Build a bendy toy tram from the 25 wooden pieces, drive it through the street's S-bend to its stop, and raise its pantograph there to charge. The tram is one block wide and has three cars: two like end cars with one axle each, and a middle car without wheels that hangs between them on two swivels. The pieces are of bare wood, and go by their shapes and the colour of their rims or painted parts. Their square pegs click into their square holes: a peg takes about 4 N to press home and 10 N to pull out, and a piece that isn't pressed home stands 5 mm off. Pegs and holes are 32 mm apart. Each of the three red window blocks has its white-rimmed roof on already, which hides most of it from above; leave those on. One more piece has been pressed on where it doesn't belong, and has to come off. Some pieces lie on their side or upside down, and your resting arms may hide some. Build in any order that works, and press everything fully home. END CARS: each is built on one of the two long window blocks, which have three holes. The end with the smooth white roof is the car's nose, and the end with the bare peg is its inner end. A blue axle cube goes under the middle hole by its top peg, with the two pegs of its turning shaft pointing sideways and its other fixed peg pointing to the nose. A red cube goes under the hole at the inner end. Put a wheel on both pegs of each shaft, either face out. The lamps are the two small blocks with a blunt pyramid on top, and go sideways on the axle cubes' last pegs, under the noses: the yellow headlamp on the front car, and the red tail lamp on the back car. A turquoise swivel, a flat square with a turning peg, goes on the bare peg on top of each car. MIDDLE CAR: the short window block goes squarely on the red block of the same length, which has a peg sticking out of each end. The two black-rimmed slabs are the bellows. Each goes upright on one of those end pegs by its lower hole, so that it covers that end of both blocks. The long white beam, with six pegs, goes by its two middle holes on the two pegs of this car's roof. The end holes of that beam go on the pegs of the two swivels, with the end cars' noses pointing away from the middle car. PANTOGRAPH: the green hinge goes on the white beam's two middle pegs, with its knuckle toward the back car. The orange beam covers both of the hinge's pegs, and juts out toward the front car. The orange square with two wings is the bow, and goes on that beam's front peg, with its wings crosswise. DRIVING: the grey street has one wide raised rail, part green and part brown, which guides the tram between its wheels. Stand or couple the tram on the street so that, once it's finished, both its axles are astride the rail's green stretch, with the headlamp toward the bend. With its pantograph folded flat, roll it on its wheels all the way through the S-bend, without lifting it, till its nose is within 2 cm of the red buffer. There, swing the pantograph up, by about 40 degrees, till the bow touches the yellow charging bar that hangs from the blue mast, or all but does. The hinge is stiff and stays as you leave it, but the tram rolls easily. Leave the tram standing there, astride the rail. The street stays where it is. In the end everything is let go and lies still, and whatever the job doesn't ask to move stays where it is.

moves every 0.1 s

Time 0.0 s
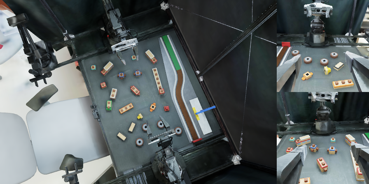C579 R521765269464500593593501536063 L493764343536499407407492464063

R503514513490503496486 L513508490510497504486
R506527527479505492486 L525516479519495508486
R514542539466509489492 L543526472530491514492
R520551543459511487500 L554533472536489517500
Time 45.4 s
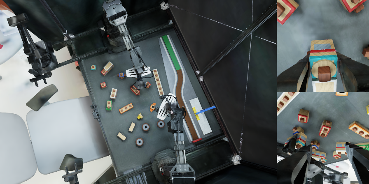C579 R529792294472590533454518413047 L501828345500600503401501485031

L500504501
L500505500
L500507500
L499507500
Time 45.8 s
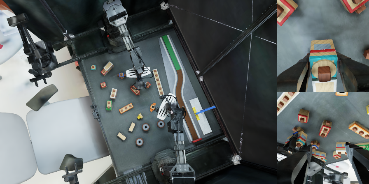C579 R529792294472590533454518413047 L501830345500600503401501485031

L498508501501500501490
L498509502
L500500500500500500490
L500500500
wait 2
R494496489501496498500 L501490500
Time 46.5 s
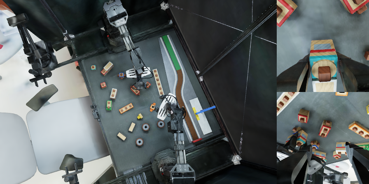C579 R529791293472590533454518413047 L501830345500600503401500485031

R488492479501493497500 L501480499
R483489468502490496500 L506471493499493499490
R483490463501489495500 L513464485497487497490
R487493467501490495500 L518466480497480496490
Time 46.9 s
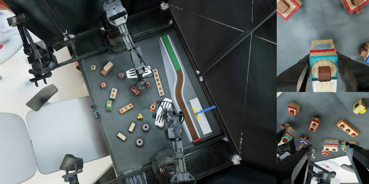C579 R524787284473591532465522409047 L502824344499600505403501476031

R490496472501492496500 L522470478497477496490
R495500483500495498500 L521477481497479497490
R498502491 L519484486498483498490
R500504496 L522485485498480497490
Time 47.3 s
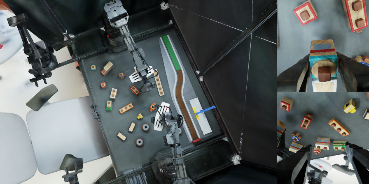C579 R522785279473591532470524408047 L507818338501600503412502453031

R500504497 L525484482498475497490
R500504498 L524488484498475498490
R500504498 L522493487498478499490
R500503498 L516504493498483500490
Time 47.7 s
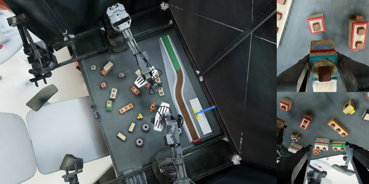C579 R522786279473591531471523407047 L512817333501600504427503431031

R501502499 L510511496498487502490
L508507498498493501490
L506502500499496500490
L505499502
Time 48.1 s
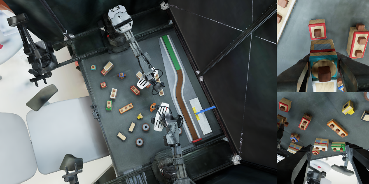C579 R522786278473591531471523407047 L513819332499600502432501426031

L504498502
L504498501
L504498502
L504498502
L503498501
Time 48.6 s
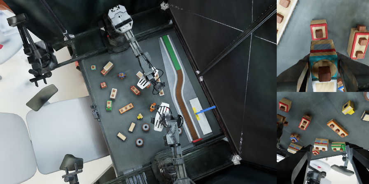C579 R522786278473591531471523407047 L514819332499600502433501425031

L501498500
L500498500
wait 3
L501501500500499500490
L501503500500497501490
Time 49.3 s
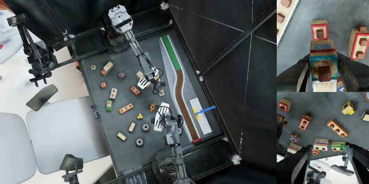C579 R522786278473591531471523407047 L514819332499600502434501425031

L502506500500497501490
L503508500
L502510500
L501512499
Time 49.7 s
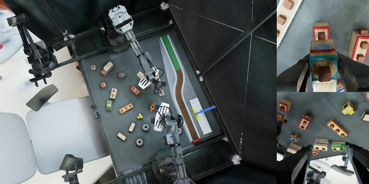C579 R522786278473591531471523407047 L515820332500600501436501423031

L500511499
L501511499
L501512499
L501510499
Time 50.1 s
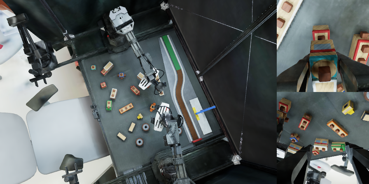C579 R522786278473591531471523407047 L516822331500600501436501423031

L500510500
L501511499
L501511500
L500512500
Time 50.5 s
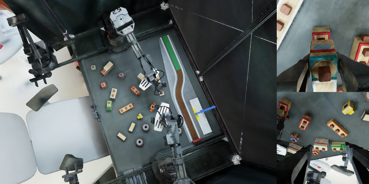C579 R522786278473591531471523407047 L516824331500600501436501423031

L500510500
L499509501
L499507501
L498507501
